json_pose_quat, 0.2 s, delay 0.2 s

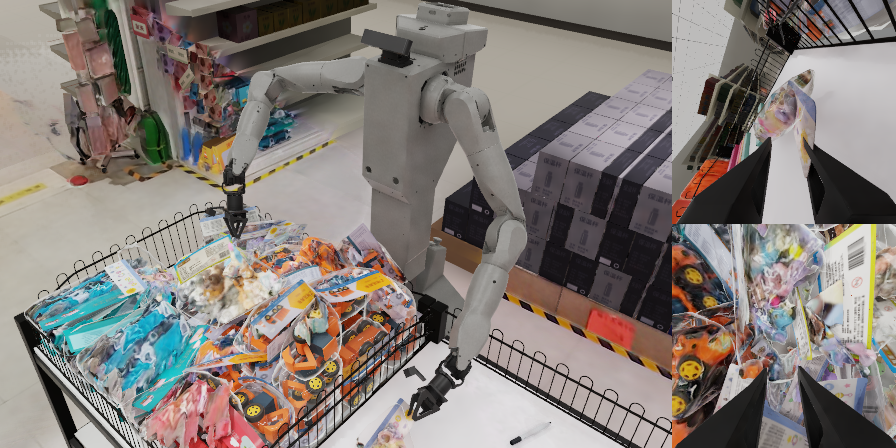R 514 -361 247, 32 29 -90, -31 -87 -39, 35. L 633 520 99, 97 -5 -24, -23 -53 -81, 36. Camera 1569 1067 1482, -62 -55 -56, -67 75 0
{"right": {"position": [0.514, -0.361, 0.247], "rotation": [0.178, -0.957, 0.186, -0.134], "gripper": 0.035}, "left": {"position": [0.633, 0.520, 0.099], "rotation": [0.280, -0.682, 0.394, -0.548], "gripper": 0.036}}

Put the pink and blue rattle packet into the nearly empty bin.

{"right": {"position": [0.535, -0.382, 0.190], "rotation": [0.179, -0.958, 0.181, -0.129], "gripper": 0.036}, "left": {"position": [0.609, 0.520, 0.095], "rotation": [0.279, -0.683, 0.397, -0.546], "gripper": 0.055}}
